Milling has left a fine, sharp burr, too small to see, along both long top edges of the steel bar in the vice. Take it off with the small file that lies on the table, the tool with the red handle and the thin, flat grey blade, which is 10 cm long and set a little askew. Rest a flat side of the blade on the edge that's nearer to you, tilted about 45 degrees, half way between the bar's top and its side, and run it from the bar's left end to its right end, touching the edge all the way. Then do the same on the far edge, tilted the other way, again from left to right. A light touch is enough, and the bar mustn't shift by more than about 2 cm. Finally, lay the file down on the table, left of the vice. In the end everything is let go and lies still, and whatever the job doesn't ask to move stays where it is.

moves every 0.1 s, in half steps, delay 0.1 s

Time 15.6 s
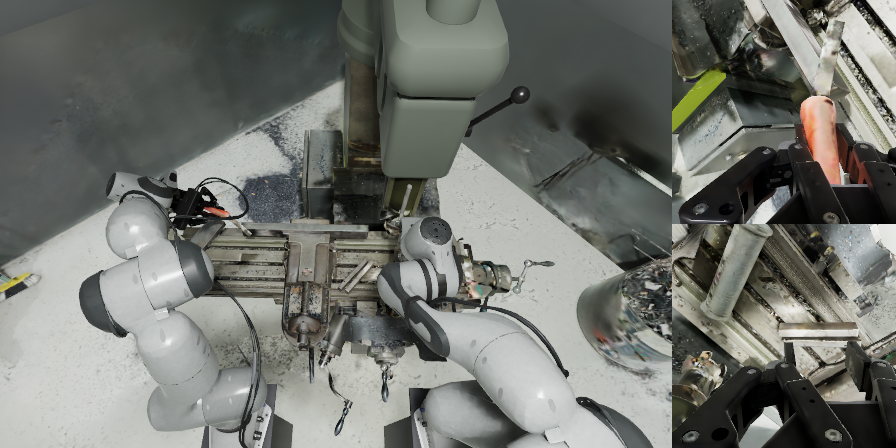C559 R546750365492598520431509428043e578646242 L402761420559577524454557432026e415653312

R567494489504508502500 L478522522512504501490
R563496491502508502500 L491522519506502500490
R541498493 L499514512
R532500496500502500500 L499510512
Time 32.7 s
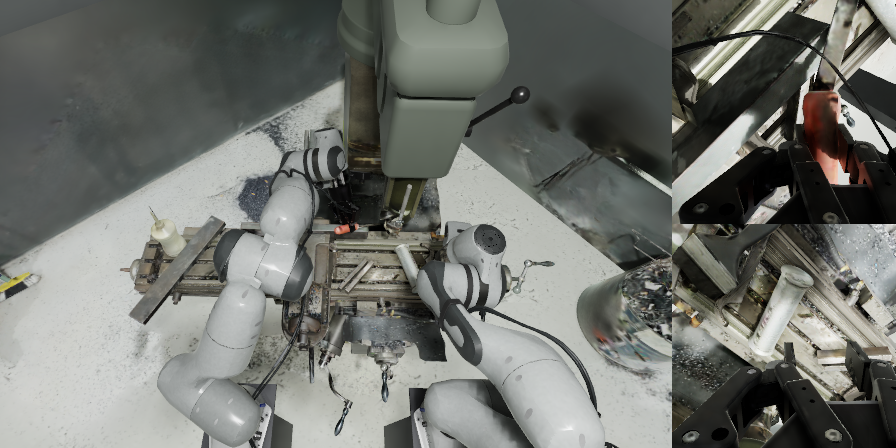C559 R570748362491597523425509434043e579650232 L512771408523583450568449447026e460680334

hold
hold
L504498502
L504498502
hold
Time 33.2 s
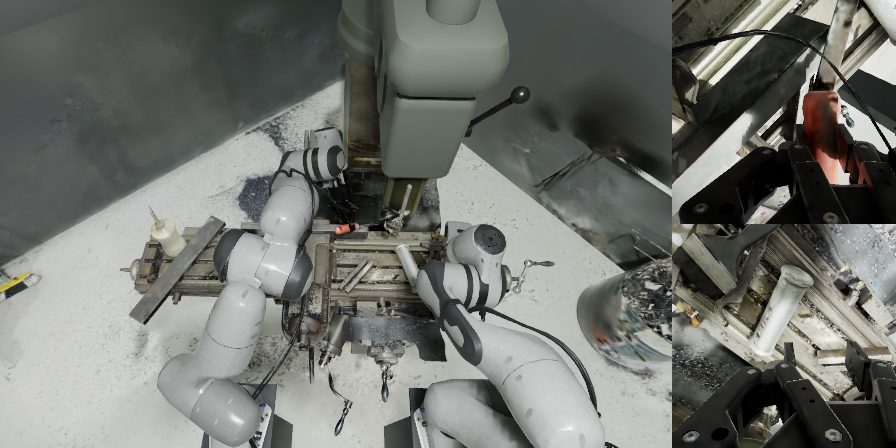C559 R570748362491597523425509434043e579650232 L512771408524583450568449447026e460680334

hold
hold
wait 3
L496490502
L492480501
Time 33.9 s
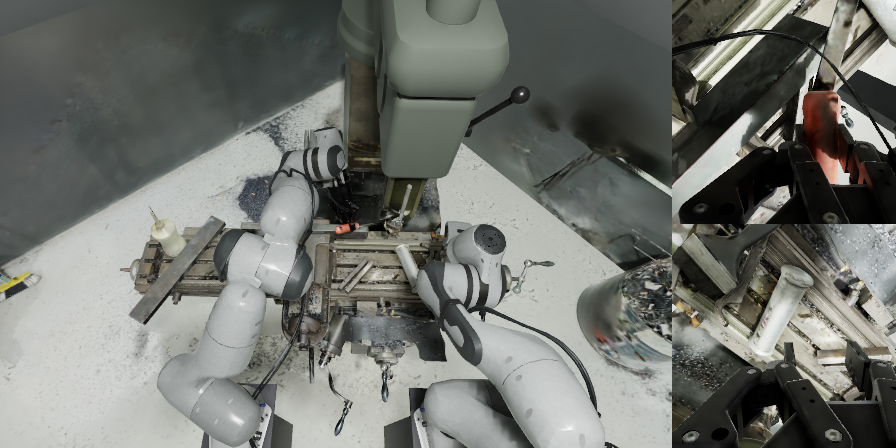C559 R570748362491597523425509434043e579650232 L512770409524583450568449447026e460680334

L472472498502502502490
L454470495506502502490
L439476489510502501490
L433482485514502499490
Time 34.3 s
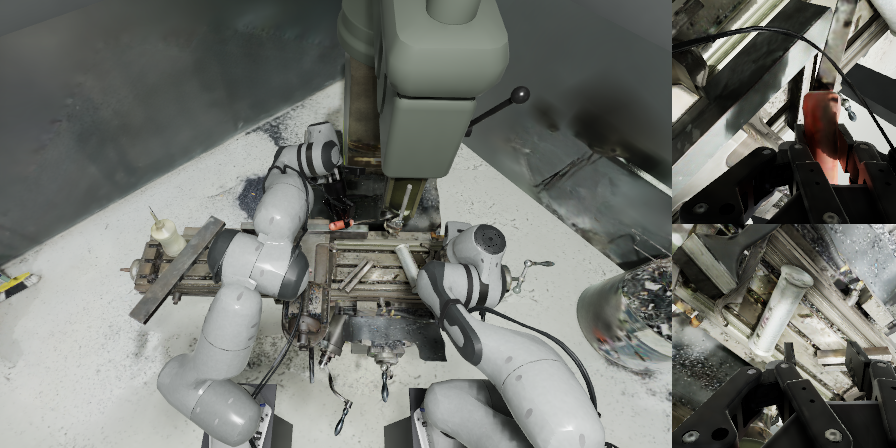C559 R570748362491597523425509434043e579650232 L505765409523584452568450446026e457675331

L431492481516502499490
L433494481516502499490
L431496481516502499490
L431498483516504499490
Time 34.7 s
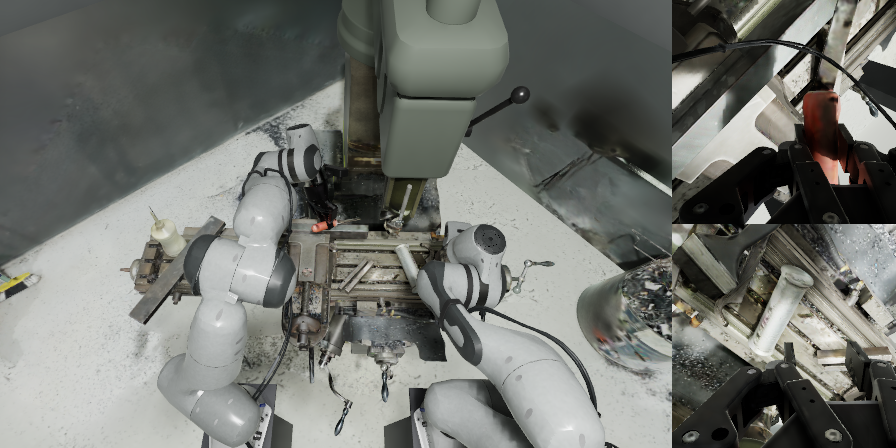C559 R570748362491597523425509434043e579650232 L491762406524589461567456440026e452663322

L431500481516504499490
L431502481516502499490
L431504481516502499490
L431504481516504499490
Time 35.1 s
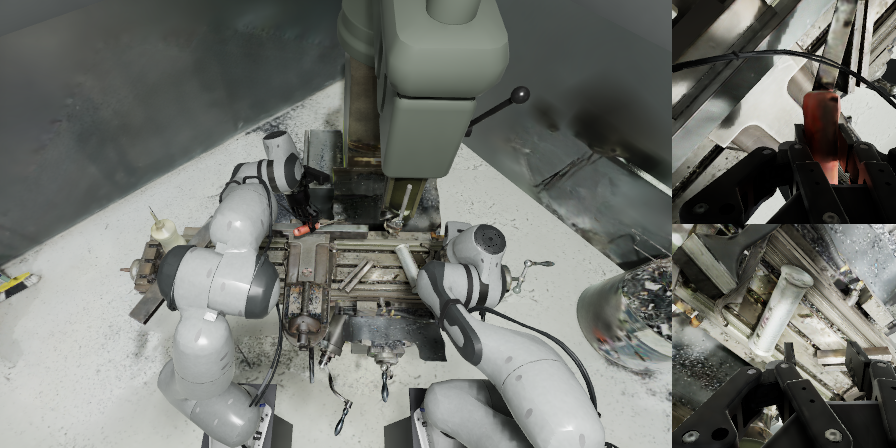C559 R570748362491597523425509434043e579650232 L477762403524593470565462434026e445655313

L433506481514504499490
L433506481514502499490
L431508481516502499490
L431508481516502499490
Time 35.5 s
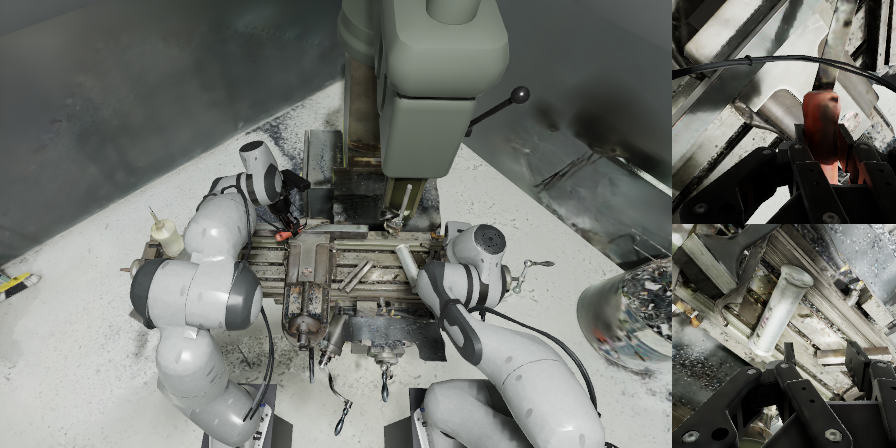C559 R570748362491597523425509434043e579650232 L463763400524595480564469429026e438649305

L433512479516502499490
L433514481516504499490
L435516479516504499490
L433516481514504499490
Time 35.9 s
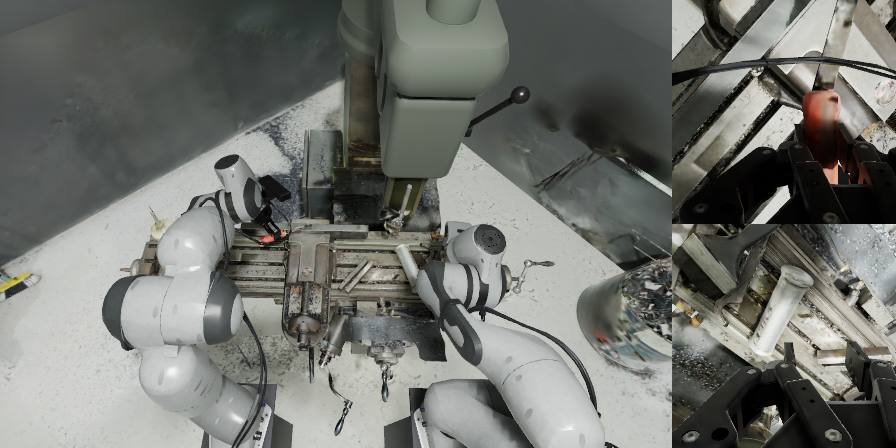C559 R570748362491597523425509434043e579650232 L449765397525596491562477425026e432646297

L435518481514502499490
L435520481516502499490
L437522481516504499490
L439524481516504499490
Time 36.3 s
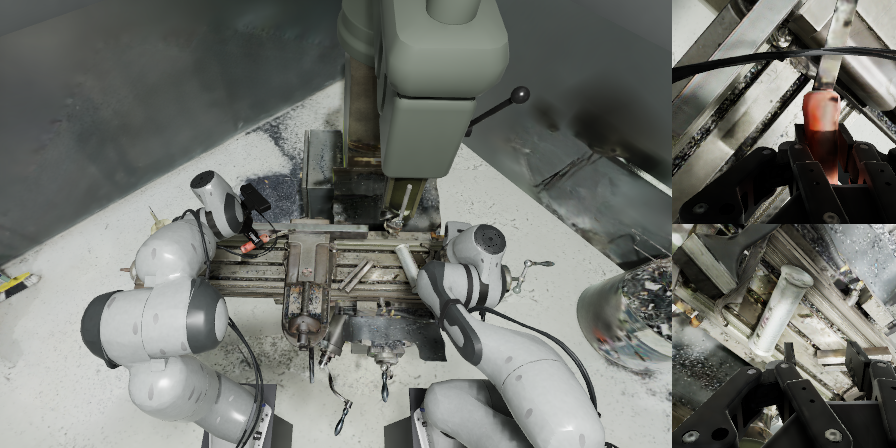C559 R570748362491597523425509434043e579650232 L434769394525597501561485422026e427644292

L441528484516502499490
L445532482516502497490
L445536482514504497490
L447538486514504499490
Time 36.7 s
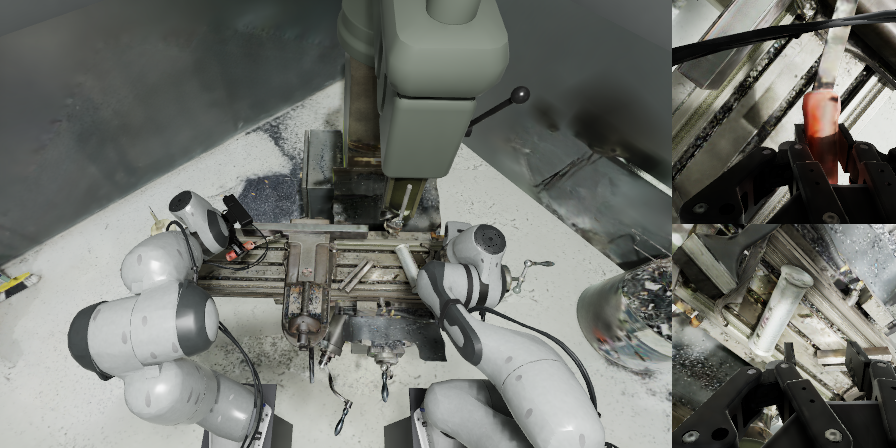C559 R570748362491597523425509434043e579650232 L422775391526596511560493420026e424644290

L451546488514502499490
L457552487512502499490
L463560489506502500490
L467562491
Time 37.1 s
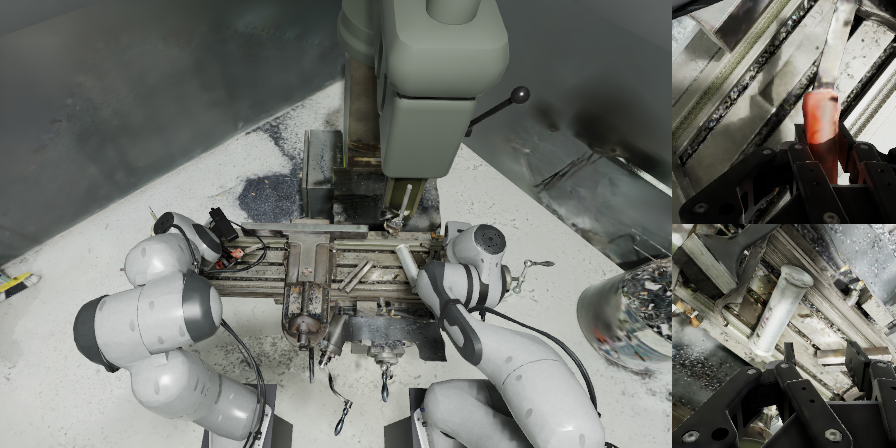C559 R570748362491597523425509434043e579650232 L411784388527595518559499419026e425645295

L476564496
L484558497
L492538499
L494532500
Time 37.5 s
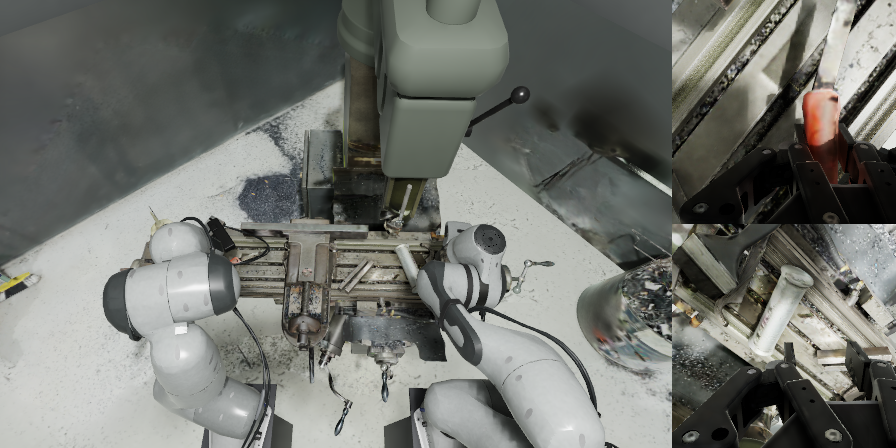C559 R570748362491597523425509434043e579650232 L407797387527595518559499419026e429650307

L496530500
L498534498
L498520500
L498512500
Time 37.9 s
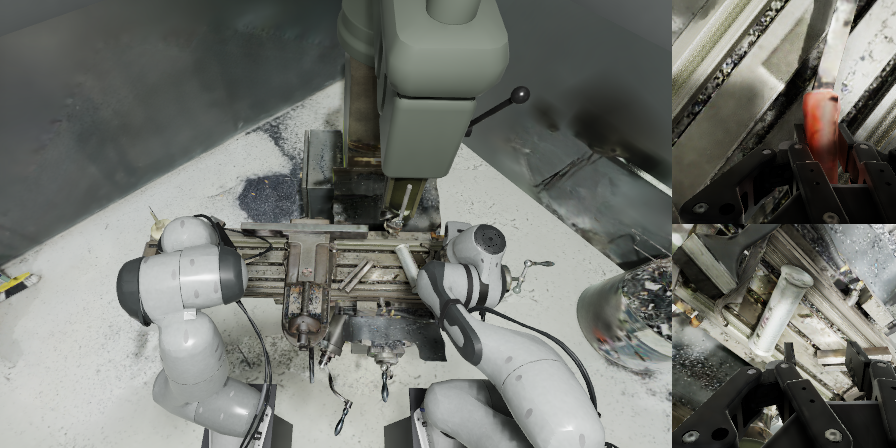C559 R570748362491597523425509434043e579650232 L407803387527595518558499419026e431653314

L496512496
L498518496
L498518498
L498510500
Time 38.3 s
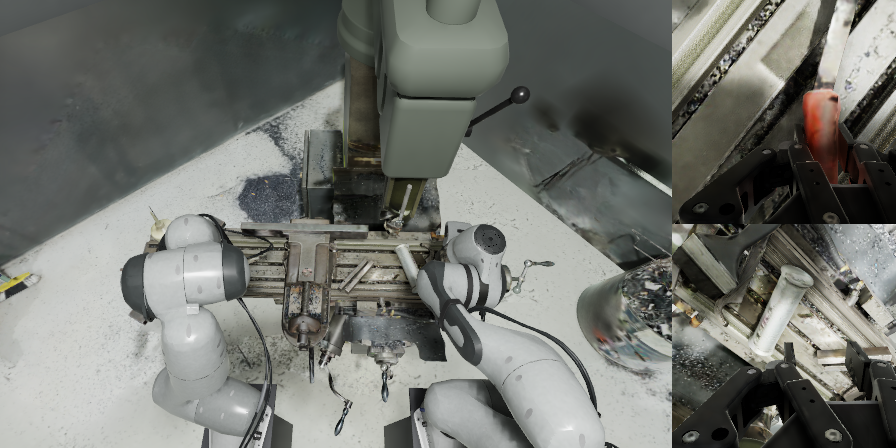C559 R570748362491597523425509434043e579650232 L406806387527595518558499419026e431654316

L498510500
L498512498
L498510496
L498504498
